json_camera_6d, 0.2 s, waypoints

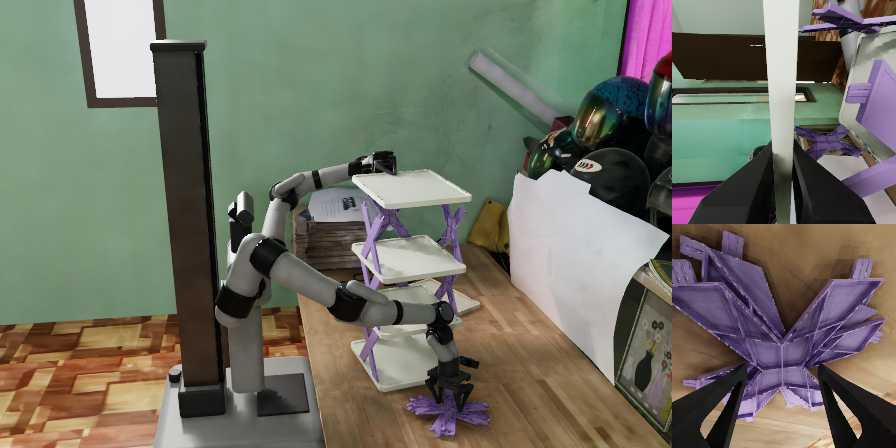R 306 485 1731, 6 98 21, 66 12 -74, 70. L 168 -141 1901, 30 39 -87, -3 92 40, 14. Base. Camera 1079, 0 -94 -34
{"right": {"position": [0.306, 0.485, 1.731], "rotation": [0.745, -0.183, 0.641, 0.664, 0.121, -0.737], "gripper": 0.070}, "left": {"position": [0.168, -0.141, 1.901], "rotation": [-0.953, 0.094, -0.288, -0.031, 0.916, 0.401], "gripper": 0.014}, "base": [0.000, 0.000, 0.000]}

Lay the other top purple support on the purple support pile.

{"right": {"position": [0.307, 0.485, 1.731], "rotation": [0.746, -0.183, 0.640, 0.663, 0.120, -0.739], "gripper": 0.072}, "left": {"position": [0.168, -0.141, 1.901], "rotation": [-0.953, 0.092, -0.289, -0.032, 0.917, 0.399], "gripper": 0.000}, "base": [0.000, 0.000, -0.001]}
